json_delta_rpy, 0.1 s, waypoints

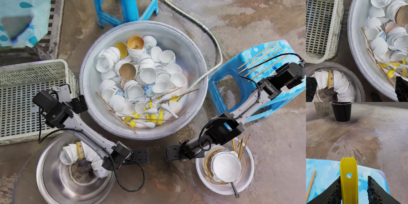R 295 -659 590, 35 -89 -28, -93 -36 0, 31. L 243 359 550, 44 10 -89, 23 -97 1, 94. Camera -21 24 1418, 27 -2 -96, -9 -100 0

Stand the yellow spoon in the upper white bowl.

{"right": {"position": {"x": -2.9, "y": 6.4, "z": 0.2}, "rotation": {"roll": 0.8, "pitch": 0.1, "yaw": 0.6}, "grip": 0.34}, "left": {"position": {"x": 0.0, "y": -0.1, "z": -0.1}, "rotation": {"roll": 0.0, "pitch": 0.0, "yaw": -0.1}}}
